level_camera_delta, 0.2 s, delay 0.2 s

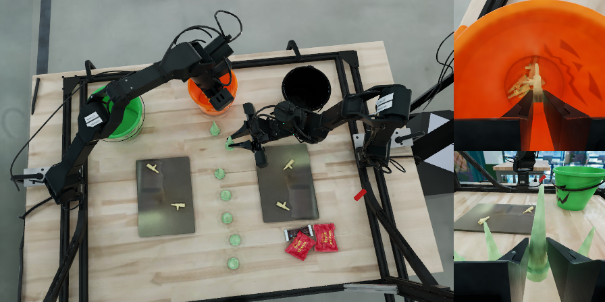R 2 933 273, -95 26 -19, -20 0 98, 17. L -53 945 450, 21 97 15, 58 0 -81, 9. Camera 1035, -1 97 25, 100 1 0

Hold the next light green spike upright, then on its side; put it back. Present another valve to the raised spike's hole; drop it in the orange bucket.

R500500500500500500483 L503524503497500505491
